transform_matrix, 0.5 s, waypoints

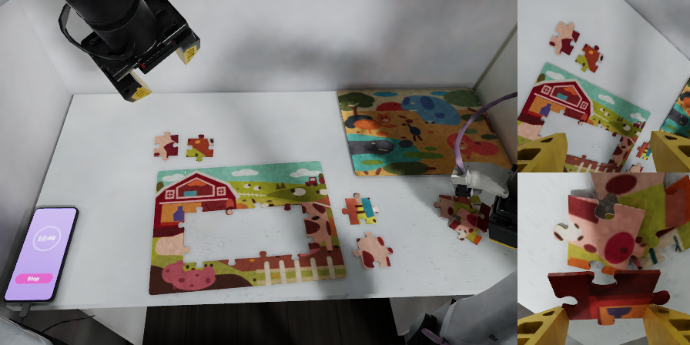R 206 -428 46, -10 -11 -99, 83 -56 -2, 49. L 340 91 252, 37 -15 -92, 52 -78 34, 56. Camera -37 -8 571, 56 -4 -83, -5 -100 2
right matrix: 0.547 0.831 -0.098 0.206 0.824 -0.555 -0.114 -0.428 -0.149 -0.019 -0.989 0.046; gripper: 0.049
left matrix: 0.771 0.518 0.372 0.340 0.601 -0.784 -0.154 0.091 0.212 0.342 -0.916 0.252; gripper: 0.056

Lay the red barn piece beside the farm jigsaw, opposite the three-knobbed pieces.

right matrix: 0.281 0.958 -0.054 0.209 0.944 -0.287 -0.162 -0.357 -0.171 -0.006 -0.985 0.094; gripper: 0.044
left matrix: 0.771 0.518 0.371 0.340 0.601 -0.785 -0.152 0.091 0.212 0.340 -0.916 0.252
